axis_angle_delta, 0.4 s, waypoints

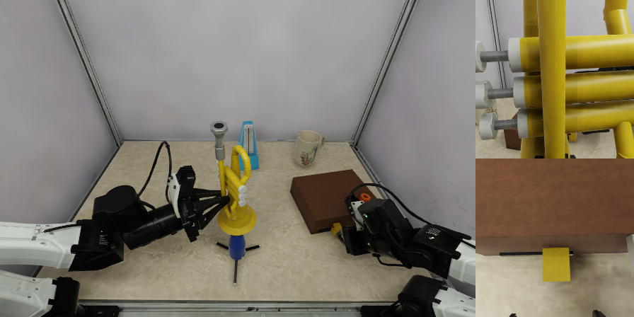R 198 -313 66, 63 12 -77, 19 -98 0, 45. L 145 39 289, 40 -91 9, -92 -40 -1, 10. Camera -170 7 659, 77 0 -64, 0 -100 0

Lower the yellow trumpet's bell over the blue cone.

right gripper: 4.6
left position: -0.2 -0.2 -2.1; rotation: 0.66 0.53 -0.53 1.9; gripper: 0.0
